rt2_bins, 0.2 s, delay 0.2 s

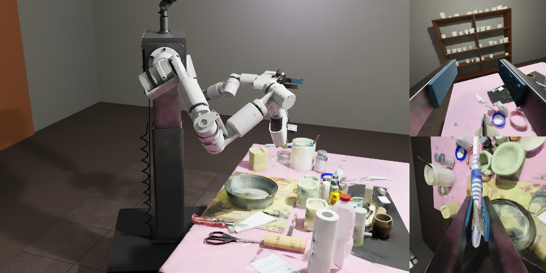R 456 -378 262, 32 47 -82, -21 -81 -55, 10. L 589 -11 408, 83 -56 3, -55 -82 -17, 54. Base. Camera 37 -2029 905, 6 94 -34, 100 -7 0

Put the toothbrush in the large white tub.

0 161 186 157 193 138 114 255 128 128 128 128 128 128 109 128 128 128
